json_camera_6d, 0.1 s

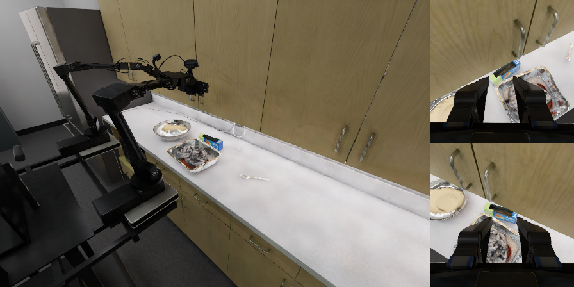R -87 -263 1024, 25 6 97, 96 13 -25, 37. L -255 -348 1164, 79 34 51, 29 52 -80, 36. Camera 780, 0 -85 -52
{"right": {"position": [-0.087, -0.263, 1.024], "rotation": [0.137, -0.990, 0.024, 0.960, 0.127, -0.251], "gripper": 0.037}, "left": {"position": [-0.255, -0.348, 1.164], "rotation": [0.537, -0.784, -0.311, 0.293, 0.519, -0.803], "gripper": 0.036}}

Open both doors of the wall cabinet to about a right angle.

{"right": {"position": [-0.097, -0.282, 1.048], "rotation": [0.115, -0.993, 0.024, 0.977, 0.108, -0.185], "gripper": 0.036}, "left": {"position": [-0.223, -0.345, 1.154], "rotation": [0.545, -0.771, -0.330, 0.236, 0.518, -0.822], "gripper": 0.035}}
